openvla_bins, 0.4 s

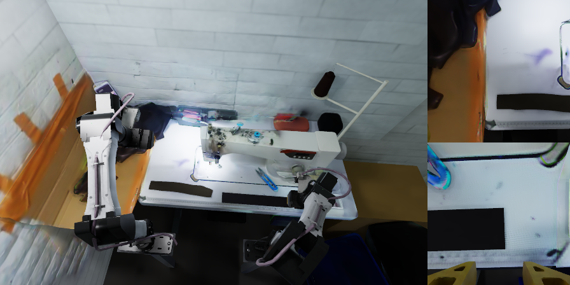R 339 236 921, 0 25 97, 100 9 -3, 31. L -276 -8 780, 3 13 99, 100 7 -3, 94. Camera 962, 3 -56 -83

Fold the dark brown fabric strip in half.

128 129 128 129 129 128 80 128 128 128 128 128 128 255
